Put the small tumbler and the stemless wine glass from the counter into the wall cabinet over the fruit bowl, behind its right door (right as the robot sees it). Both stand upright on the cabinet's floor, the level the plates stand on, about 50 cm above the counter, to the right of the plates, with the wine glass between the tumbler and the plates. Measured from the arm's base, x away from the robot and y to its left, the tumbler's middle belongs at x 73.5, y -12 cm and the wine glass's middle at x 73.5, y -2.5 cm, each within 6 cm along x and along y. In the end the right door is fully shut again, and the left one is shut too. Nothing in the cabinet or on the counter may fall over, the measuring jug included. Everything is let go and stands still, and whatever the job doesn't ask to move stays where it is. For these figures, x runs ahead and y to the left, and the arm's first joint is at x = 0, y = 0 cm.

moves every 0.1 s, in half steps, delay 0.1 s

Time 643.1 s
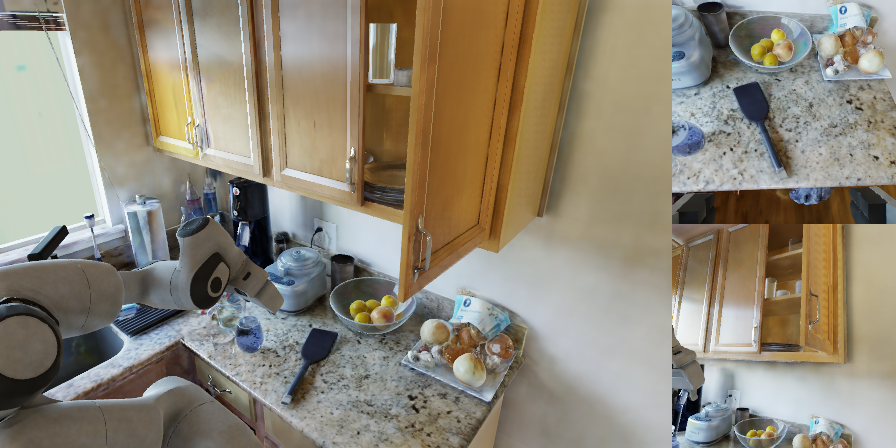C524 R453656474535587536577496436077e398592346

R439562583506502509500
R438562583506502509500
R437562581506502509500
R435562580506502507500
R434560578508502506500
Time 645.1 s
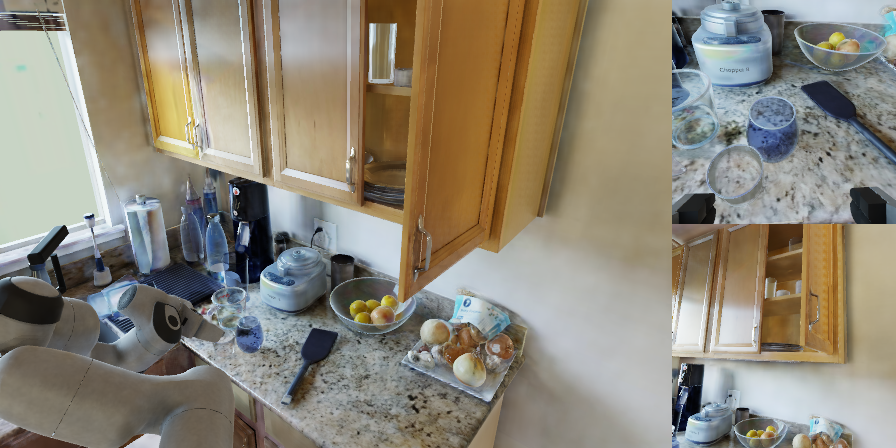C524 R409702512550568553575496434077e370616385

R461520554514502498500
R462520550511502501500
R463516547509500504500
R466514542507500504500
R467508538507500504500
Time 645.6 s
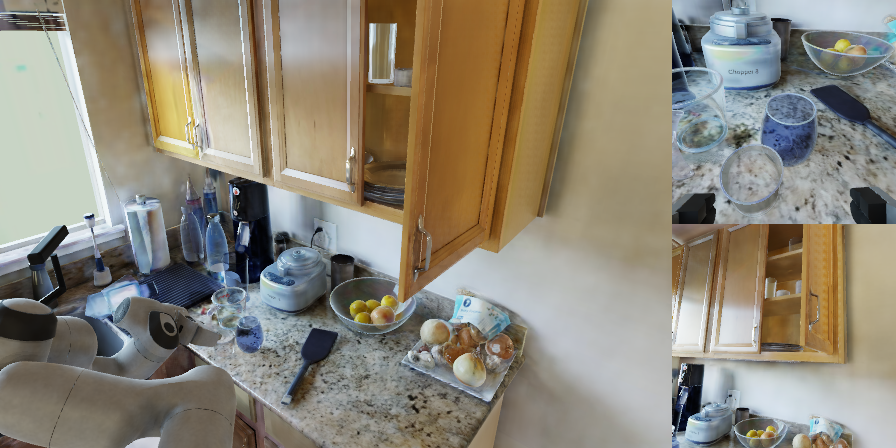C524 R406707516553563556575496434077e366626387

R466504536508500506500
R466504534508502506500
R465504532508502506500
R467504532506500507500
R469500529506500507500
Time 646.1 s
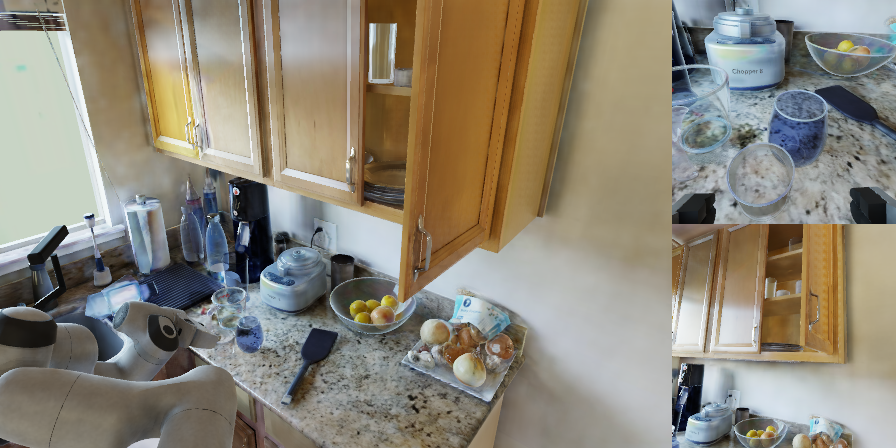C524 R405710519554561558575496434077e365631388

R472494526504500507500
R473490524505500509500
R473488522505500509500
R472488520503502510500
R472488520503500510500
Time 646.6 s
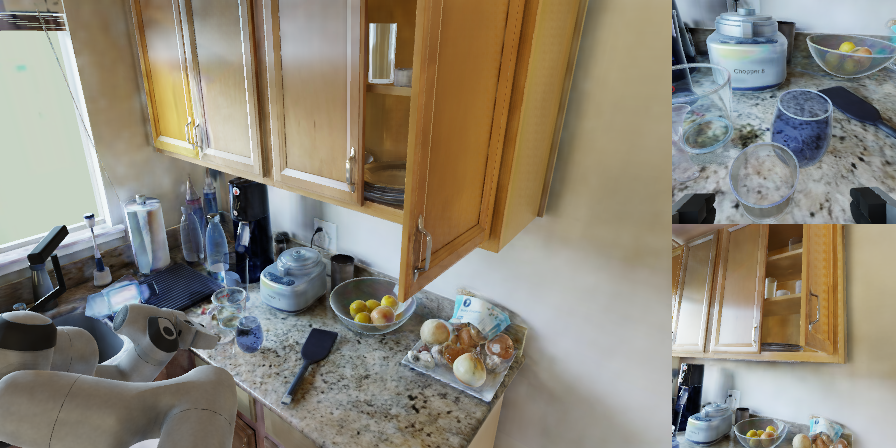C524 R404711520555560558575496434077e365634389

R476488517502500508500
R487490512
R496492507
R501494502
R502496499
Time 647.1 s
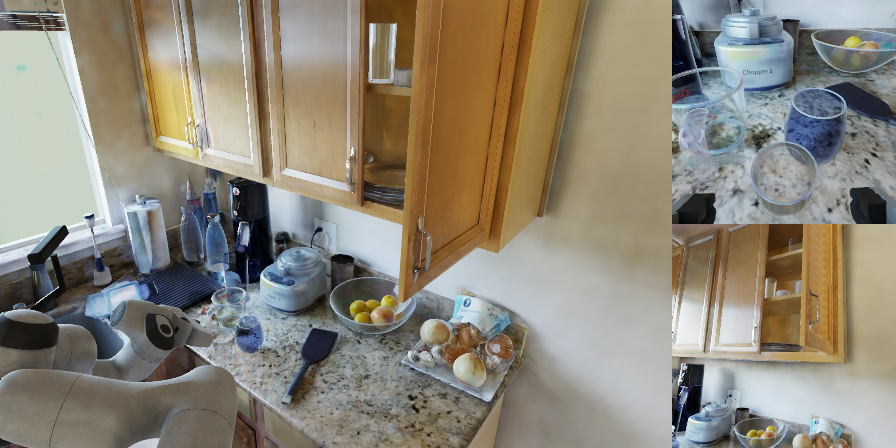C524 R401710522552561559575500433077e365634389

R501498498
hold
hold
hold
hold
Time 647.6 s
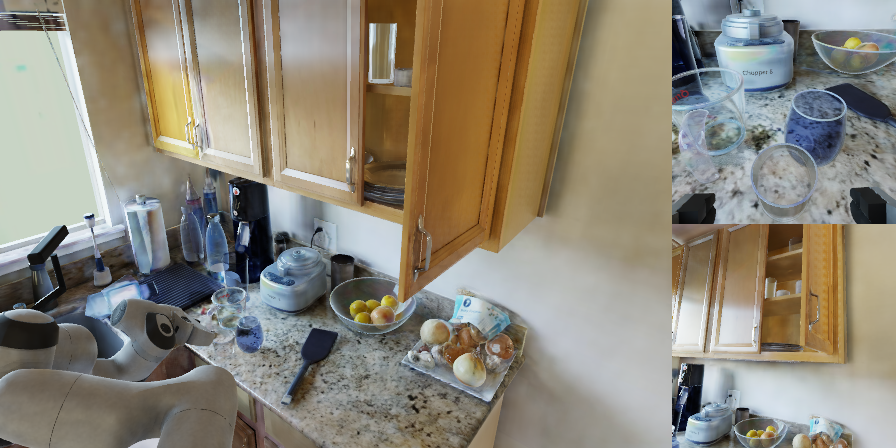C524 R401710522552561559575500434077e365634390

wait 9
R513518511
R527538524
R537556536
R537562544
R527554547
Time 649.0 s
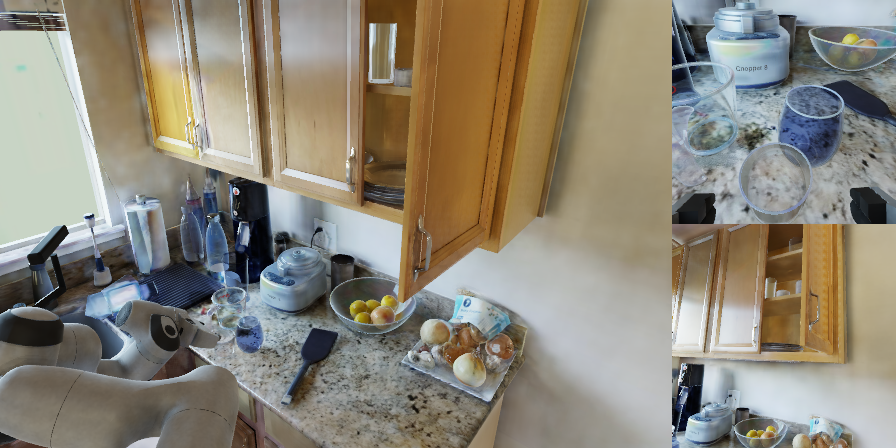C524 R405713523553563557574499433077e365634393

R518548545
R511544541506496498500
R507542535506496498500
R506540531506496498500
R503532528505496497500
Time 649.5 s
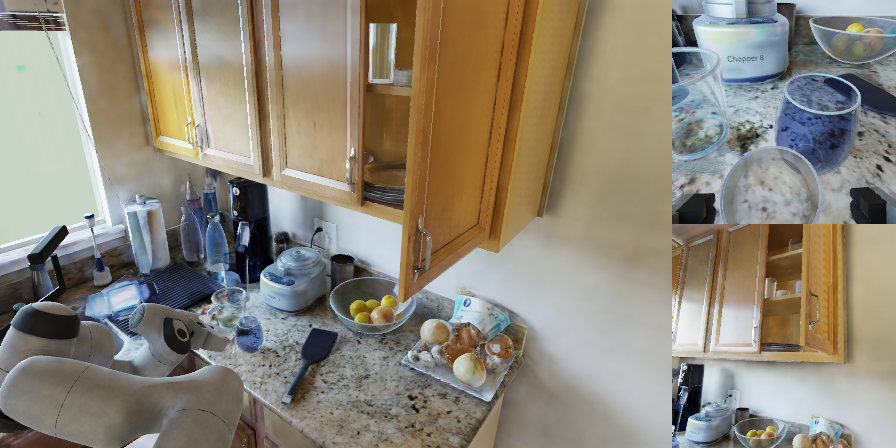C524 R409720527553564556573499432077e367637400

R503528526506496498500
R503528526506496498500
R505530526506496498500
R507532527506496498500
R507532525506496498500
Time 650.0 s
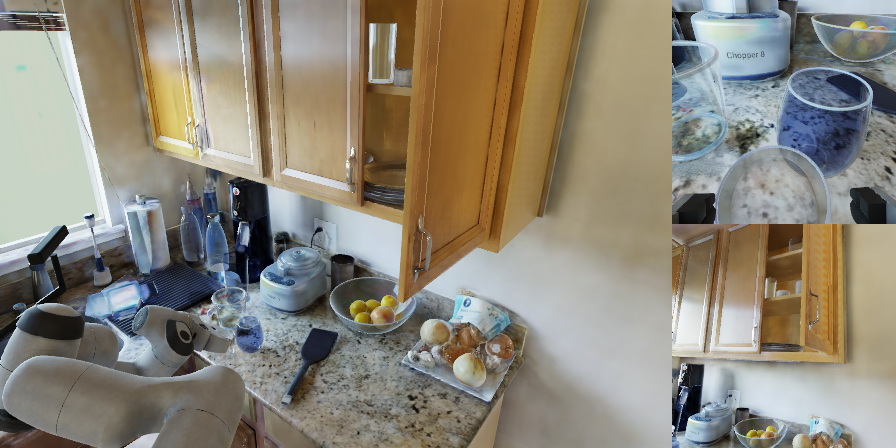C524 R410722529553563557574499432077e367639402

R506532521
R505530517
R502526516
R500520516
R500516515
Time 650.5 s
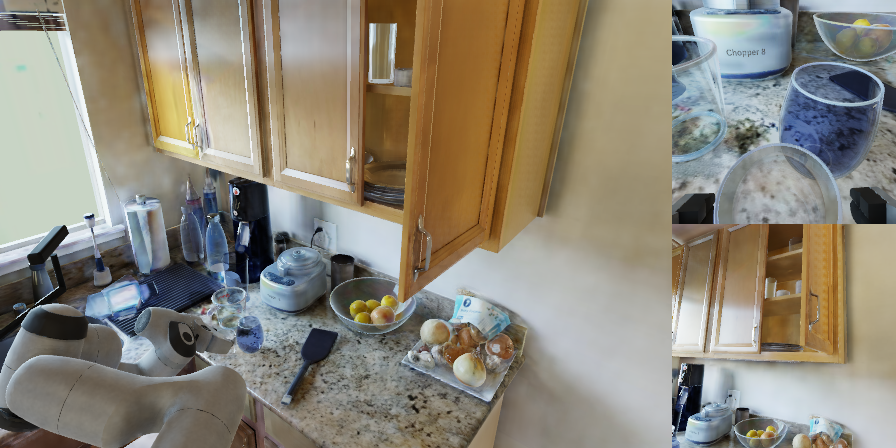C524 R410724530553563557574499433077e367641404

R501510510
R500504506
hold
R498498499
R498496499
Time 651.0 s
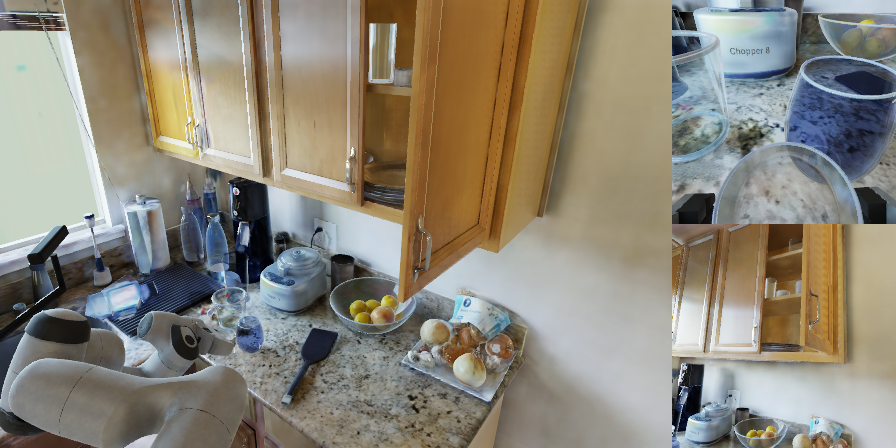C524 R411726532553561559575499434077e367644405

R499496498
R499496498
R499496498
R499496498
R499496498
R499496498
R499496498
R499496498
R499496496
R499498496
R499498496
R499498496
R501500496
R501500496
R501500496
R503500495
R503500497
R504500501
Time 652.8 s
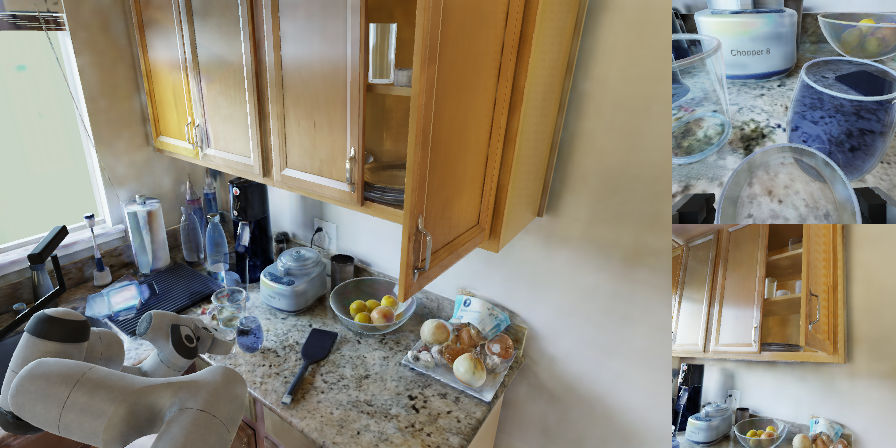C524 R410726532552561559575500434077e367644405

R504500501498500499494
R502500501498500499494
R502486501498500499489
R501472502498500499489
R498436501498500499494
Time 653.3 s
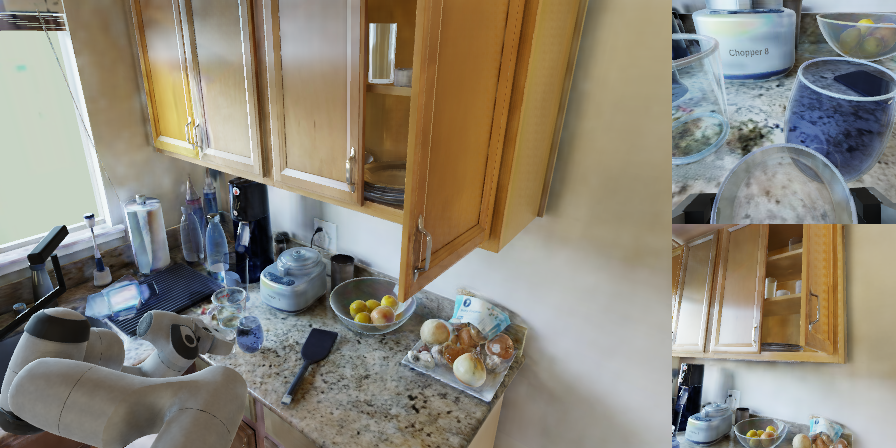C524 R411725532552561559575500433071e367643405

R495402497498500499494
R498378492496500499494
R501370487496500501504
R512370484
R524376483494498502500
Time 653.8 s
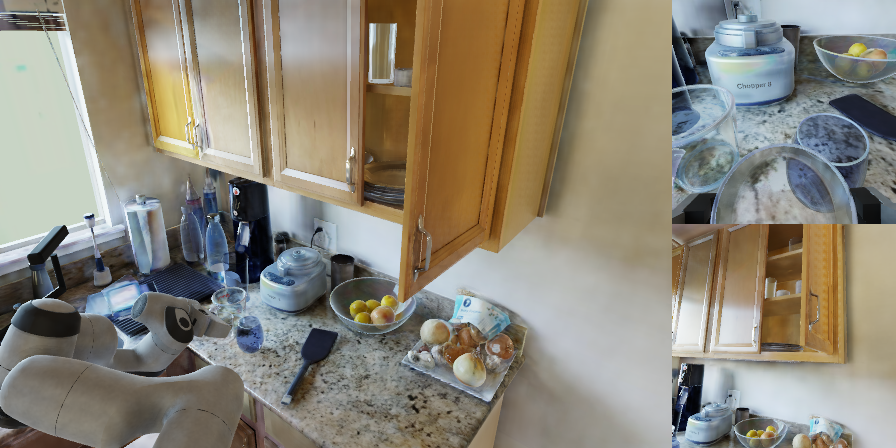C524 R410708532553560560574501433071e367634401

R535380482494498502500
R541382483494498502500
R529418486
R516452490
R502482493
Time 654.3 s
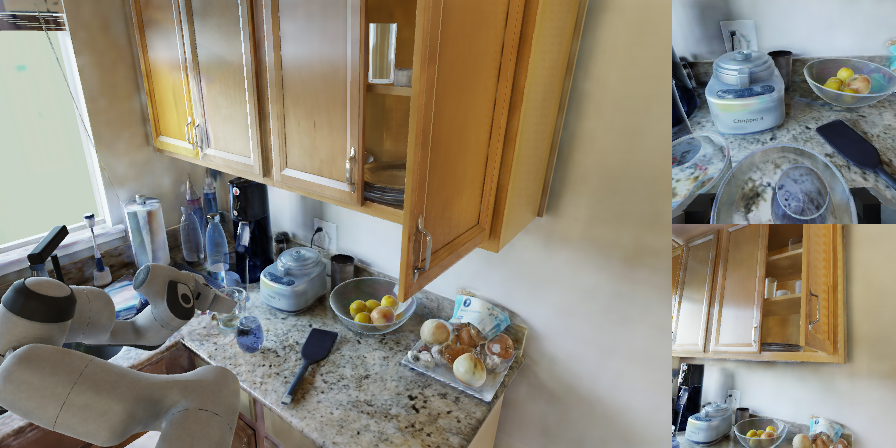C524 R416687530553561559574501433071e370620396

R497494497
R496496501
R497496505
R499494504
R502494506
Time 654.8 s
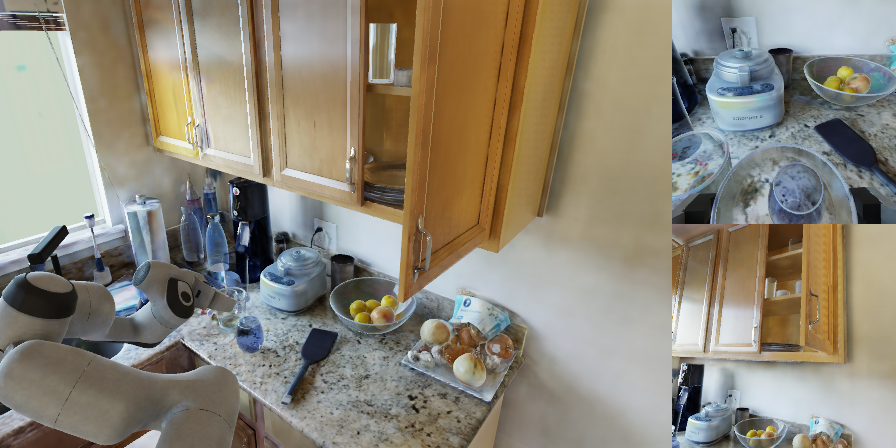C524 R416686529552562558575500434071e371617395

R502496506
R499498504
R499500504
R499500504
R499500504
R499500504
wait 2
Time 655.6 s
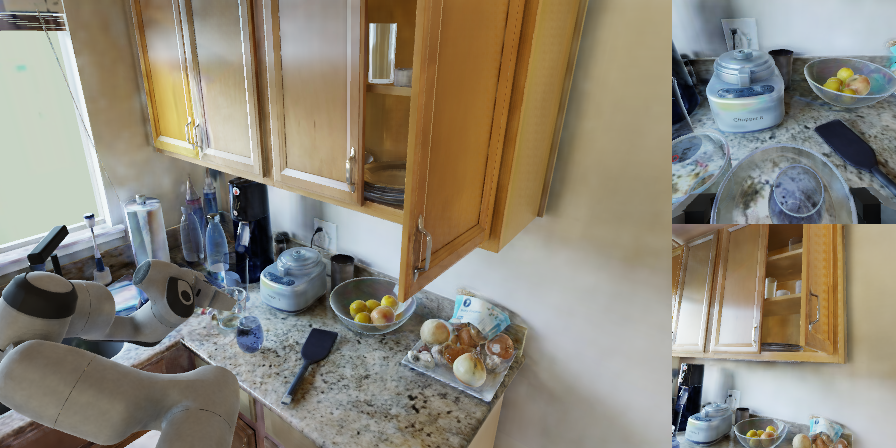C524 R416685529552562559575500434071e372617395

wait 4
R536474494499506498500
R568448484499510498500
R599424475500514500500
R613416465500514500500
R612418455499514502500
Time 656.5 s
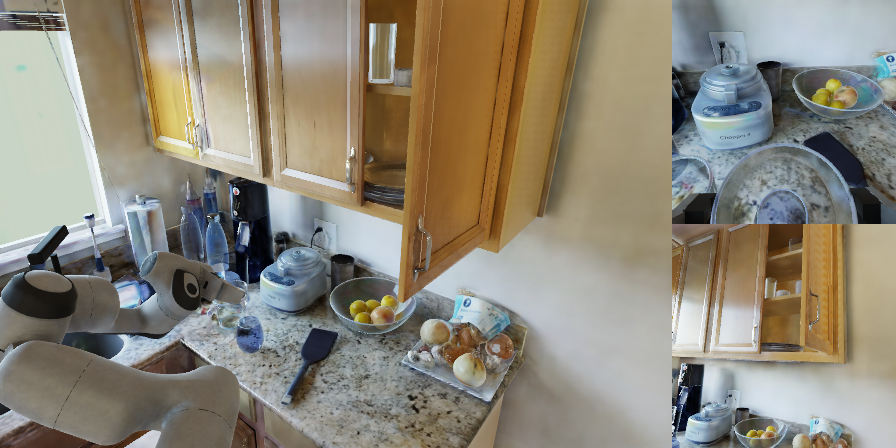C524 R426677530557560557571499430071e372616395

R606422448496514507500
R599424446494512510500
R597426445494512510500
R596426447494510510500
R594428448494510510500
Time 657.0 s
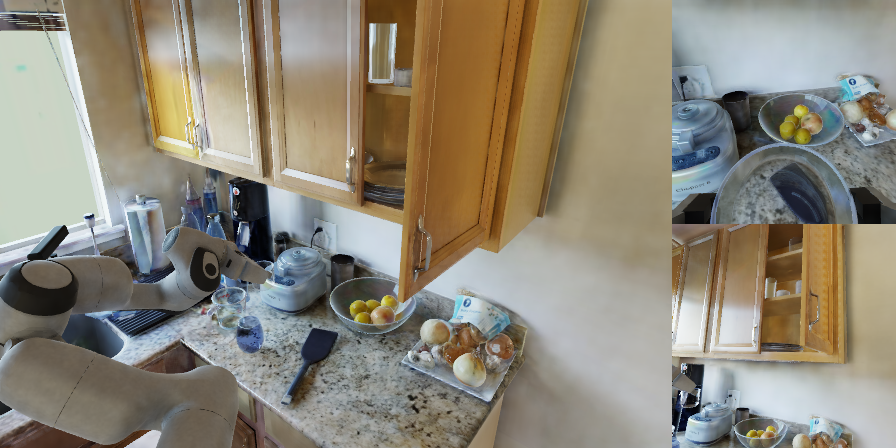C524 R448658525564557551563499422071e376609394

R592428450494510510500
R590428451494510510500
R593424452494508510500
R595420454494508510500
R598418455494508510500
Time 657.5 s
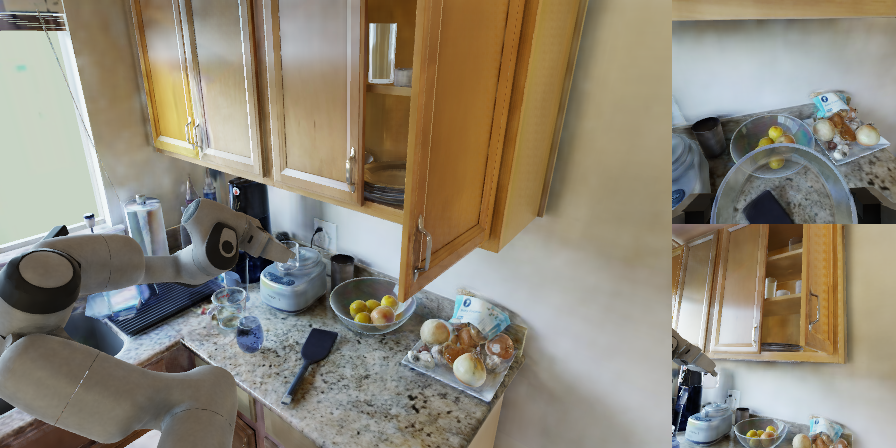C524 R466638518568557545555499417071e380602392

R598416457494508510500
R595414462494508510500
R597412468494508510500
R602410470494508510500
R607410473496510509500
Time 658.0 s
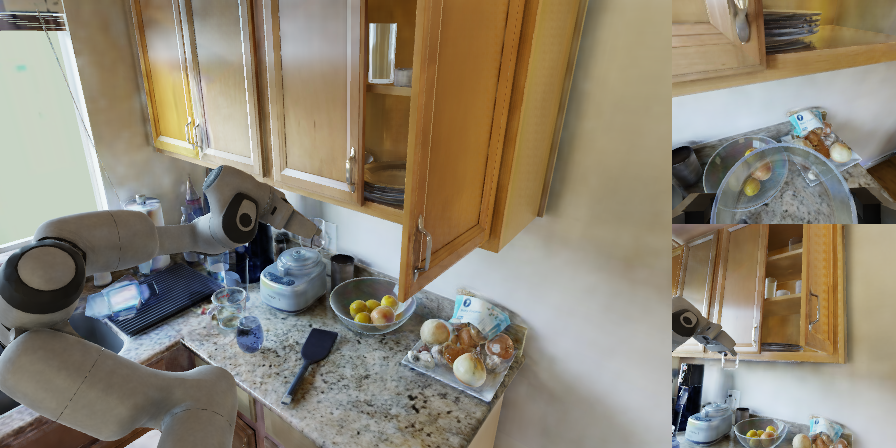C524 R485617509572558539548499413071e385596392

R609408475496510509500
R610410477496508509500
R613418480496510509500
R616426483496512509500
R613448490496514509500
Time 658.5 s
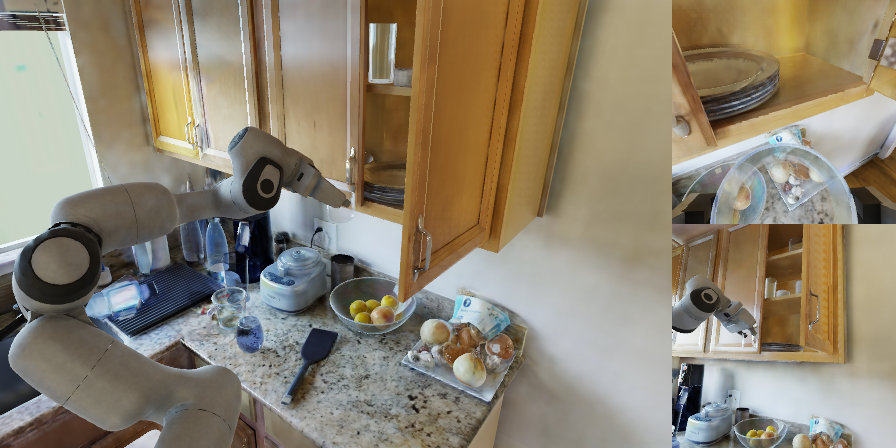C524 R503595502575558533540500408071e393591396

R611466497496514509500
R604480501496514509500
R603496507498516509500
R605506511499518511500
R605512513501522510500
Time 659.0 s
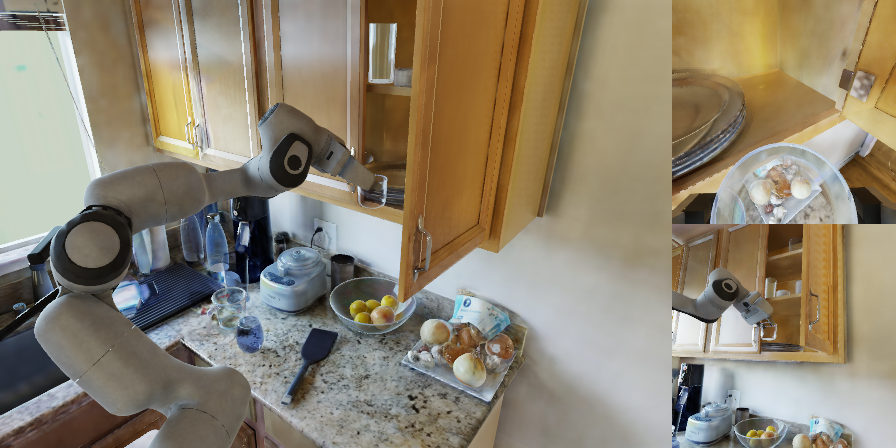C524 R522586499578558523529498404071e403587405

R606518515503524510500
R608522516505526509500
R606524515504526507500
R606524515506526507500
R605522513506526507500
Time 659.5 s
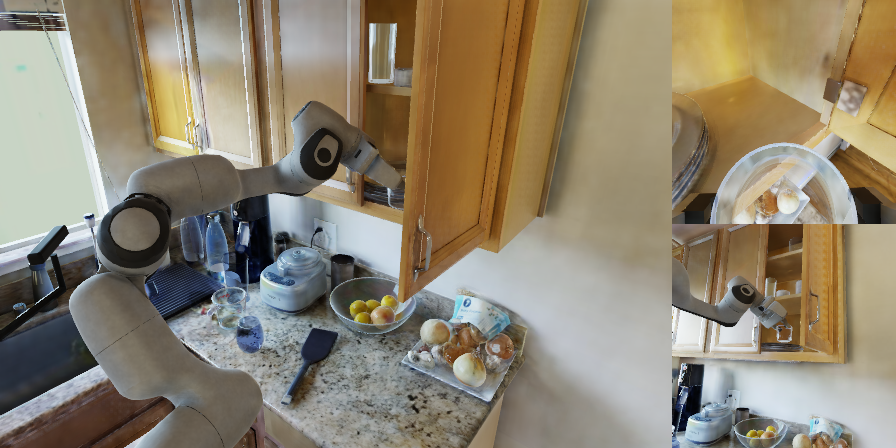C524 R540587500580559509514497401071e415586417

R603520512506526507500
R603516514506524507500
R604512515506522507500
R591508515508518506500
R592506517507516504500
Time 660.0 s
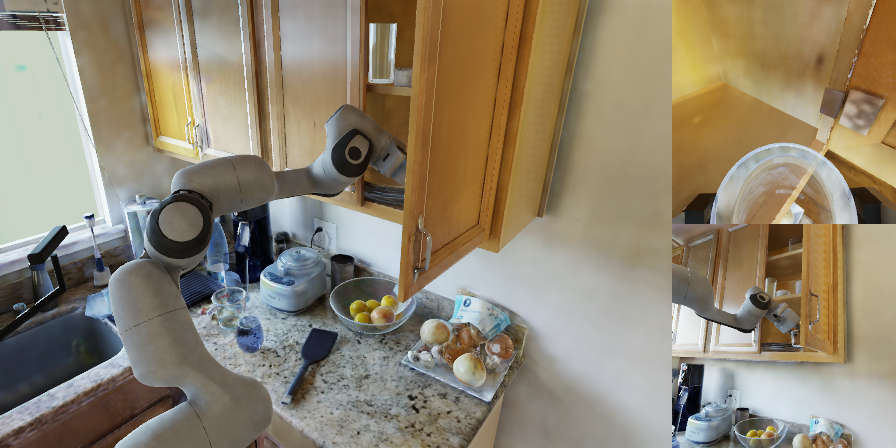C524 R560591501580560496497497400071e431590429

R591504521507514502500
R592502525507512502500
R588502526507512502500
R571500524507508502500
R558500524506506500500
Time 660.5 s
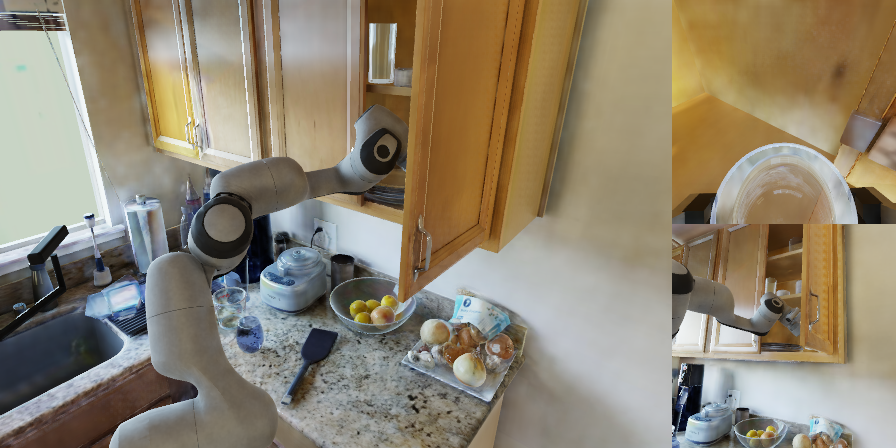C524 R576593504579561490490497401071e446594435

R548498524506504500500
R541496522508504500500
R536494519508504500500
R533492514508504500500
R524490512508502500500
